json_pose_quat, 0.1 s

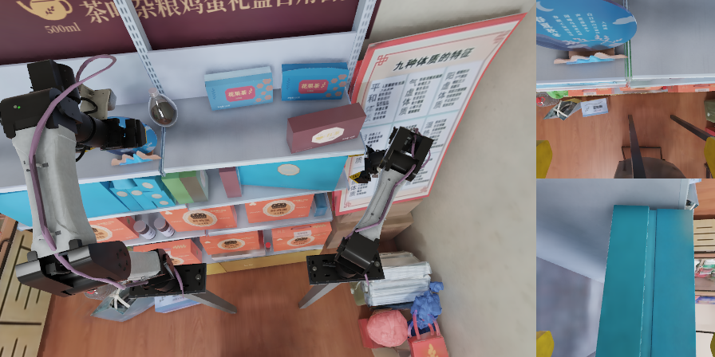R 406 -389 122, 15 75 -64, -99 16 -6, 94. L 274 299 556, 44 0 -90, 4 -100 2, 94. Camera -141 -37 1093, 47 -2 -88, -7 -100 -2
{"right": {"position": [0.406, -0.389, 0.122], "rotation": [0.337, -0.598, 0.681, 0.255], "gripper": 0.094}, "left": {"position": [0.274, 0.299, 0.556], "rotation": [0.004, 0.973, 0.020, 0.228], "gripper": 0.094}}

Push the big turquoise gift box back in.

{"right": {"position": [0.398, -0.376, 0.131], "rotation": [0.335, -0.574, 0.686, 0.297]}, "left": {"position": [0.274, 0.298, 0.556], "rotation": [0.004, 0.973, 0.019, 0.229]}}
